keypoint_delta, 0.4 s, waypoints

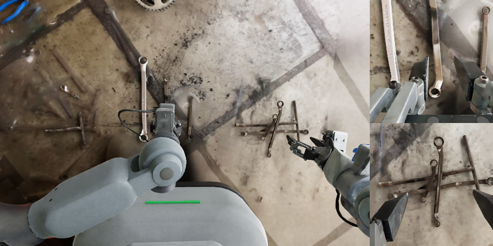R 406 613 -75, 3 94 34, 100 0 -8, 79. L -20 686 -14, 0 96 28, 100 1 -4, 30. Camera 789, 6 100 -4, 100 -6 0

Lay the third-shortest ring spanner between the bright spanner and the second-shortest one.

R498525496523503497485502492 L386479514507499499498500499
